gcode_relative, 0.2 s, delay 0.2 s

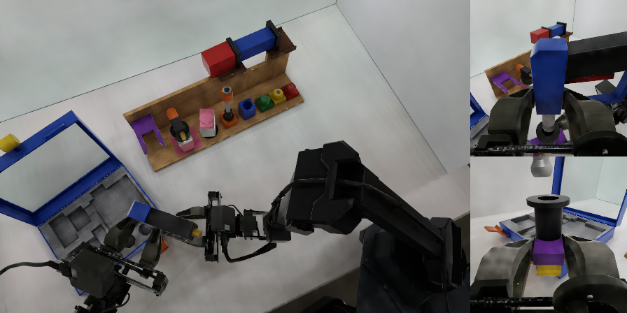R 302 92 89, 52 85 -7, 85 -52 -3, 30. L 302 104 242, 61 -75 -26, -78 -63 -1, 32. Camera 153 15 763, 31 -17 -94, -51 -86 -1

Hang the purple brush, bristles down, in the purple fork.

T1 G91 G1 X23.3 Y-7.2 Z-3.7 A-1.1 B-0.9 C-7.4 S0.0
T2 G91 G1 X0.0 Y0.0 Z0.0 A0.0 B0.0 C0.0 S0.0
